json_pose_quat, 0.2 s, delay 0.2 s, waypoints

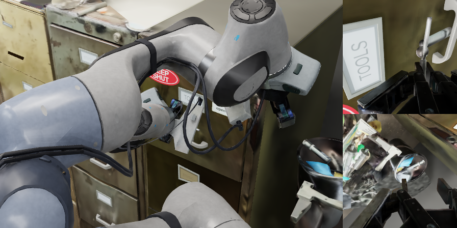R 373 -324 1468, 55 -2 -84, 61 69 38, 51. L 505 30 1235, 82 20 -54, -55 0 -84, 10. Camera -412 -583 1983, 69 48 -55, 57 -82 0
{"right": {"position": [0.373, -0.324, 1.468], "rotation": [0.265, 0.378, 0.881, 0.104], "gripper": 0.051}, "left": {"position": [0.505, 0.030, 1.235], "rotation": [0.398, -0.654, 0.584, -0.271], "gripper": 0.010}}

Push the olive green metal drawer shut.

{"right": {"rotation": [0.267, 0.373, 0.882, 0.105], "gripper": 0.050}, "left": {"position": [0.515, 0.022, 1.206], "rotation": [0.409, -0.651, 0.573, -0.286], "gripper": 0.000}}
